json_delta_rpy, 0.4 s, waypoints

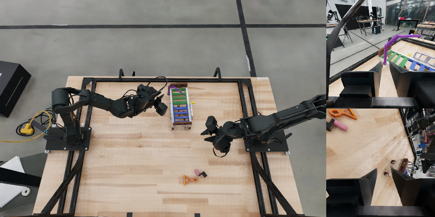R -11 -180 100, 9 73 -67, 51 55 66, 33. L 201 31 132, 66 -65 -37, -70 -71 0, 17. Camera -318 14 1017, 44 1 -90, 1 -100 0

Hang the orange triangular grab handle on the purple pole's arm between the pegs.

{"right": {"position": {"x": -68.9, "y": 9.4, "z": -15.3}, "rotation": {"roll": -17.4, "pitch": -22.2, "yaw": 38.6}, "grip": 0.55}, "left": {"position": {"x": -61.7, "y": 79.2, "z": -3.2}, "rotation": {"roll": 0.0, "pitch": 0.2, "yaw": -14.4}, "grip": 0.20}}
